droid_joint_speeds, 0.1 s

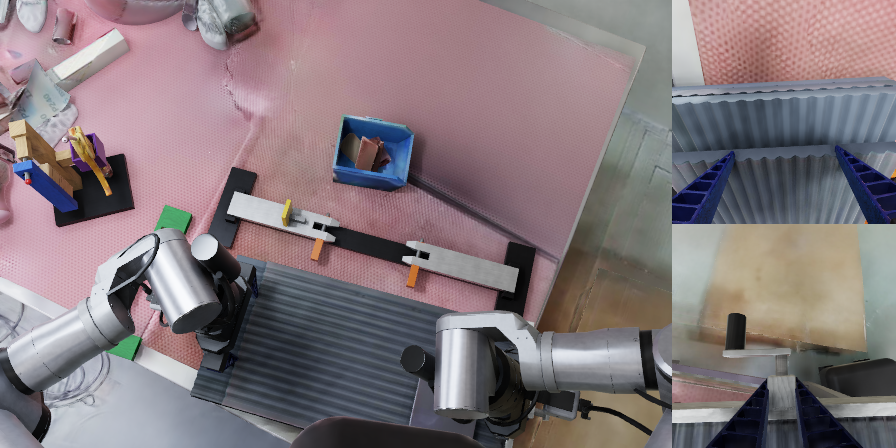R joints -78 -49 99 -118 -68 94 102, 220 -276 60, -8 -59 -80, -99 14 0, 25. L joints -30 55 -34 -116 63 88 -44, 289 190 63, -2 -12 -99, 99 -14 0, 102. Camera 137 17 1105, 31 4 -95, 13 -99 0

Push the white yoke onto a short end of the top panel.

[-0.01, 0.06, -0.02, 0.00, -0.01, 0.02, 0.06, 1.00, 0.00, -0.01, 0.01, 0.00, -0.01, 0.01, 0.01, 0.00]
